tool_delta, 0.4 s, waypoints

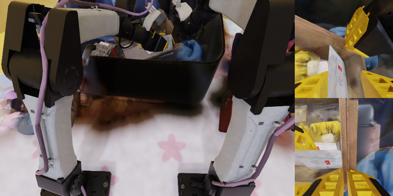R 109 414 458, -30 89 35, 89 13 44, 4. L 52 417 444, 84 51 16, 37 -34 -86, 44. Camera 530, -2 90 44, 100 2 0

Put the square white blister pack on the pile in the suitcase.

R500500500500500500496 L501499497499502500499
